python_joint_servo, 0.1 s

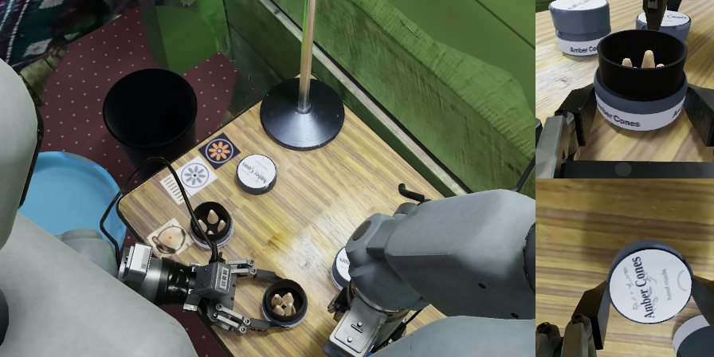R joints -113 -64 41 128 -11 6 -25, 280 -223 26, 0 0 -100, 3 100 0, 60. L joints 85 -58 7 -114 -4 2 16, 261 -109 12, 44 -85 -28, -89 -46 0, 62. Camera 22 -237 960, 37 25 -89, 55 -83 0
right.servo_j([-1.969, -1.113, 0.716, 2.231, -0.197, 0.106, -0.438])
right.gripper.move(0.060)
left.servo_j([1.481, -1.016, 0.130, -1.988, -0.063, 0.034, 0.288])
left.gripper.move(0.062)

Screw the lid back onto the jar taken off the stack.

right.servo_j([-1.872, -1.143, 0.741, 2.272, -0.256, 0.203, -0.431])
right.gripper.move(0.050)
left.gripper.move(0.053)
